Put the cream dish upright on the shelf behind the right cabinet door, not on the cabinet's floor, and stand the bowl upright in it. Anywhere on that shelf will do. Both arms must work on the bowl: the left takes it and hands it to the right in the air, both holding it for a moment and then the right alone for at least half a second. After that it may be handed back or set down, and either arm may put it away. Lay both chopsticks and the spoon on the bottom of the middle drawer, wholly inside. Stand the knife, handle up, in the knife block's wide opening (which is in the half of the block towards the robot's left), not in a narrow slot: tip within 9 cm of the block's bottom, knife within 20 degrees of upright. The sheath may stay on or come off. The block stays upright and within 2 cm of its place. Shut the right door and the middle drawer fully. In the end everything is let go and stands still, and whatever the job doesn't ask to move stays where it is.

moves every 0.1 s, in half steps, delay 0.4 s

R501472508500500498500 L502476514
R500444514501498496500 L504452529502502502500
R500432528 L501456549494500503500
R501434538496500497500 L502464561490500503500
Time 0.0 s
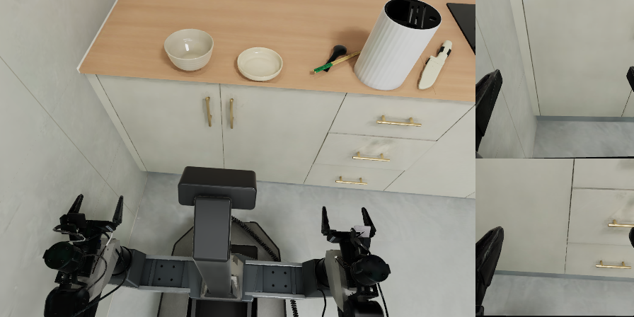C558 R577682326502502600600499498106 L409678332503500600600501497106

R501448551492500499500 L503478569486500502500
R508450556492502499500 L504484573486500502500
R506458561492502499500 L502494575488498502500
R503460565494500499500 L500500575488496500500
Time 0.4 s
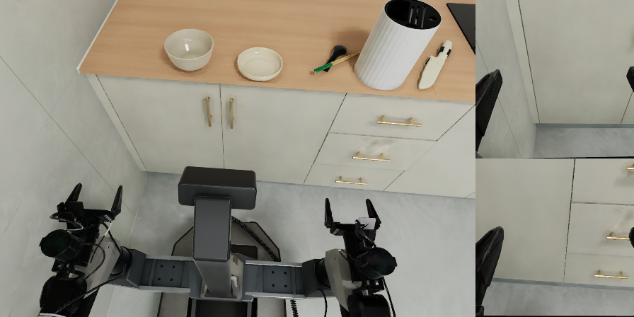C558 R576672329501501600600498499106 L409671339504500600600502496106

R486468571494490501500 L504510573488500500460
R504474573492500501500 L510512574490502501460
R500478575492498501460 L525508566490504501460
R496476576494498501460 L543506556488508500468
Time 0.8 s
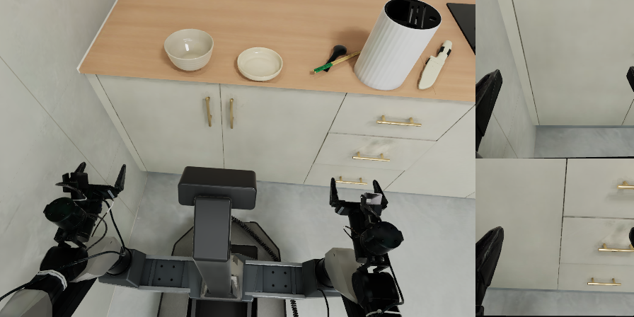C558 R578663340504503600600498496106 L410667352504507600600502496106

R486476573492496503460 L560494547492514501481
R476474571489494505464 L563492541492514501494
R469470566489494505477 L567496538492514501500
R465470566489492505492 L568498536492514501500
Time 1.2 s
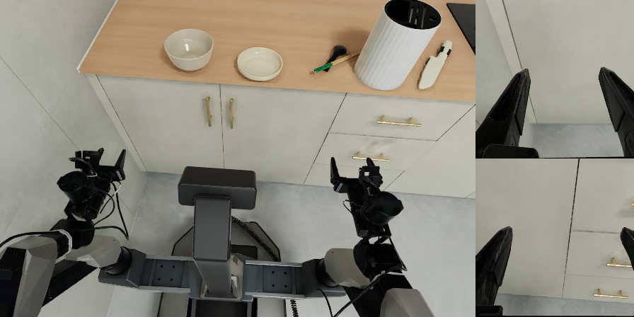C558 R578657353502506600600498498082 L414668366506515599600502494053

R461468563489492505500 L570502534492514503500
R463468564489494505500 L568502532494510501500
R461468563489494505500 L568506532496510501500
R461470563491494505500 L568510532498510502500
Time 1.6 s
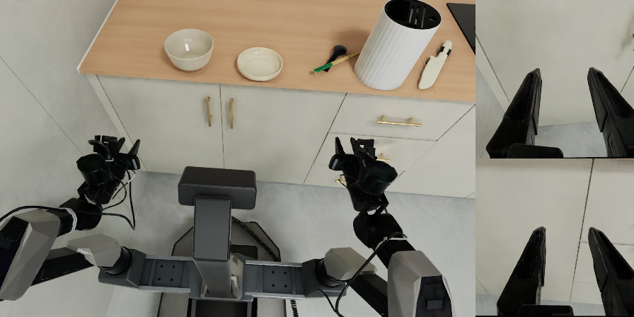C558 R574652366499512599600501501038 L426667373515520597599501484041

R459472563492494503500 L566514531498508500500
R459474563492496503500 L568516532498508500500
R459472563494496503500 L568516532500508500500
R459474563494496503500 L566518531502508500500
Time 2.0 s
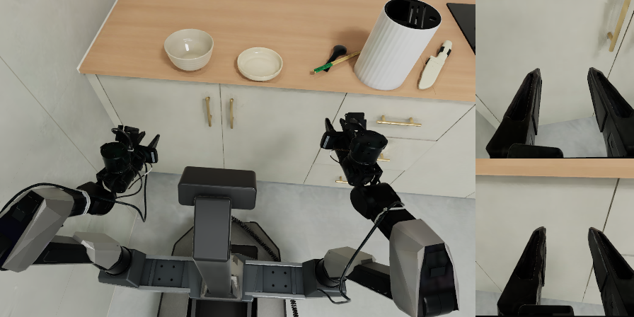C558 R568647376495519598600505504038 L438668378522524595597502477041

R459476563494496503500 L567520529502508500500
R457478565494496503500 L567522529500508500500
R455480564493496505500 L567520527500508500500
R455482564493496505500 L567518527502508500500
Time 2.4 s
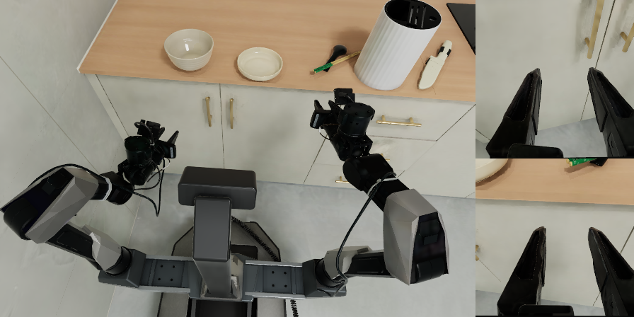C558 R560641389491524597599508507038 L453671385528525593596501471041

R455486564494496503500 L567518527500508498500
R455488564492496503500 L567520527500508500500
R454492566492496503500 L569518528500508500500
R456496569493496505500 L569518530500508500500
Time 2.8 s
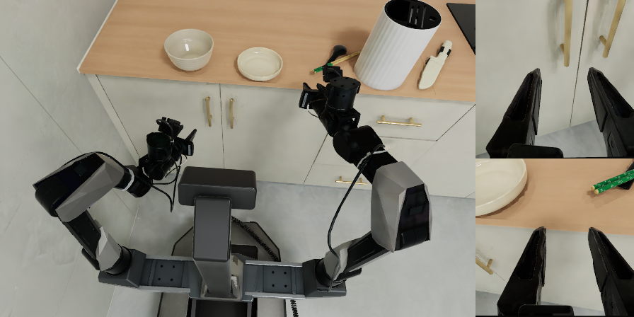C558 R552636400488528595599512509038 L466675390534524591594501465041

R463504565494498503500 L560516531500508500500
R470508558 L548516529500508500500
R473508547498498502500 L539514526
R484506528 L522508515
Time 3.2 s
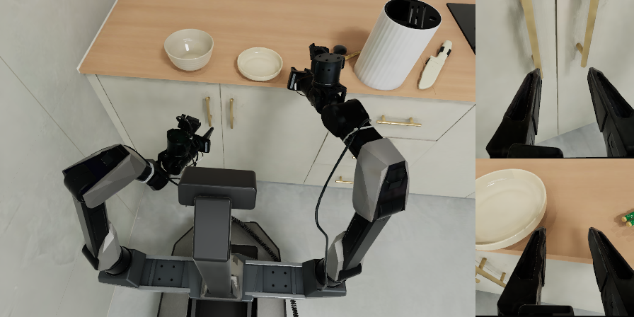C558 R544633412486532594598516510038 L479678395539524589591500460041

R489504523 L516508514
R489502521 L514506518
R491498521 L513508520500502502500
R492504517498498500500 L510508517
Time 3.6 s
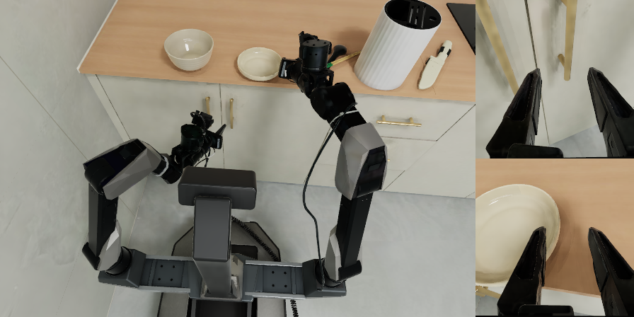C558 R540635422485535593598517510038 L488680400543524587590499456041

R492502515 L508504517
R494500515 L506506517
R494500515 L506506517
R494502515 L504506517
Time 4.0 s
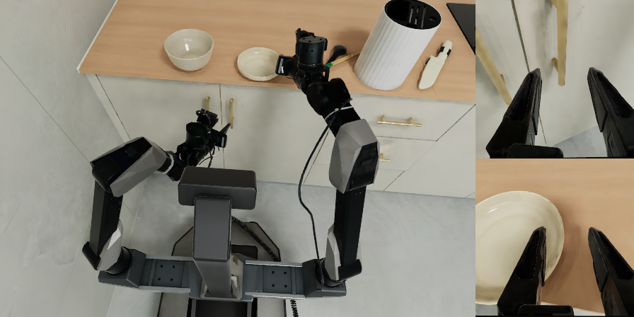C558 R538635426485535592598517510038 L491681402544524586589500454041

R497500510 L500504512
R497498504 L497504510
R500496500 L495502507
R500494498 L495500507
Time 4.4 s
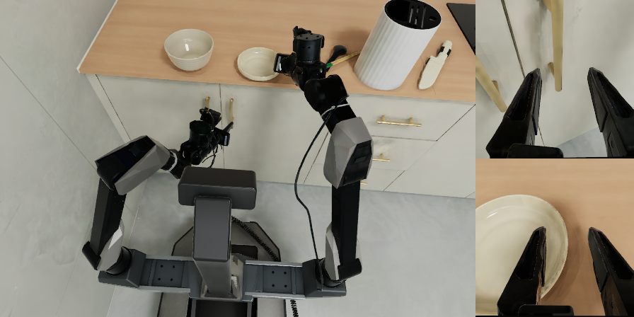C558 R537636429484535592598517510038 L493682404545524586589500454041

R500494498 L495502505
R500494498 L495500505
R500496498 L495502505
L497500504
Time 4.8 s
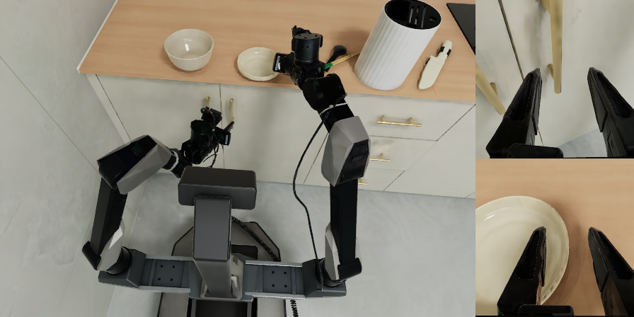C558 R537636430484536592598517510038 L494682405545524586589500454041

hold
hold
hold
hold
hold
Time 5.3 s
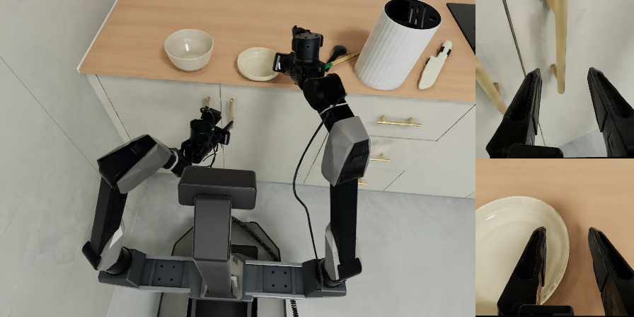C558 R537636430484535592598517511038 L493682406544524586589500454041

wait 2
R497516508496502501500 L510504517
R494526513496504501500 L516508530
R494530515494504499500 L515514534
R496522512 L507510521
R495516509 L505506519
R495510507500504500500 L507504519
R497512506 L505506519
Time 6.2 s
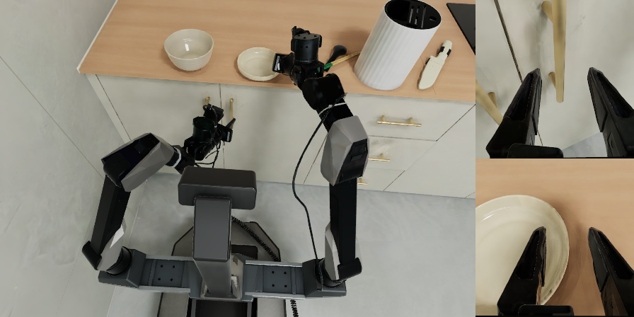C558 R537638431485537592598518509038 L495683409544524586589500454041

R493516505496502499500 L506506515
R495520505 L506504515
R493520507 L506504513
R495510507498502500500 L504506513
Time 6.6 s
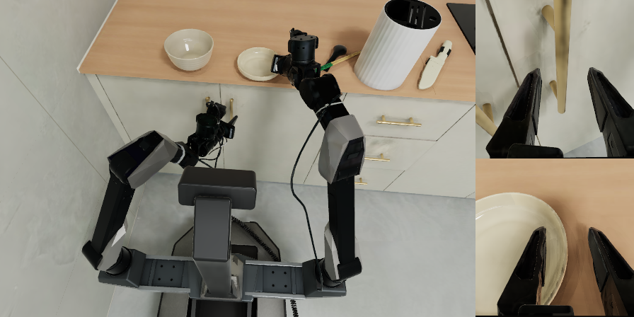C558 R537640432486537592598518507038 L497684413544524586589500454041

R495508505 L503506510
R495506503500502500462 L501502506498500500460
R496502501500502500462 L500502502498500500460
R496500499500502500478 L498500502500500498475
